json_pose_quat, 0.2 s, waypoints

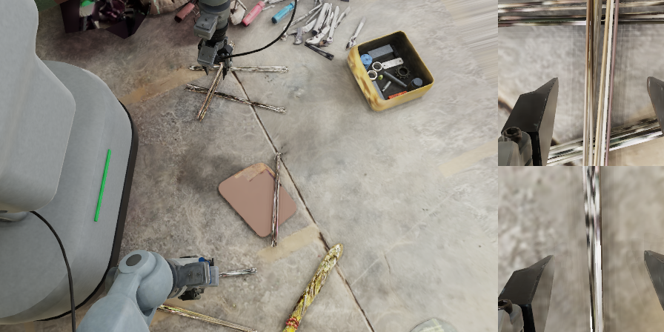R 249 -175 35, 21 4 -98, 17 -98 0, 51. L 230 394 41, -5 -20 -98, -97 23 0, 49. Camera 366 -182 979, -2 31 -95, 100 7 0
{"right": {"position": [0.249, -0.175, 0.035], "rotation": [0.011, -0.990, -0.086, -0.107], "gripper": 0.051}, "left": {"position": [0.230, 0.394, 0.041], "rotation": [0.084, 0.615, -0.781, 0.064], "gripper": 0.049}}

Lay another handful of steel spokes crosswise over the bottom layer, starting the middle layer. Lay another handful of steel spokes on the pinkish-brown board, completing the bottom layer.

{"right": {"position": [0.248, -0.176, 0.032], "rotation": [0.007, -0.991, -0.087, -0.106], "gripper": 0.041}, "left": {"rotation": [0.084, 0.615, -0.781, 0.063], "gripper": 0.050}}
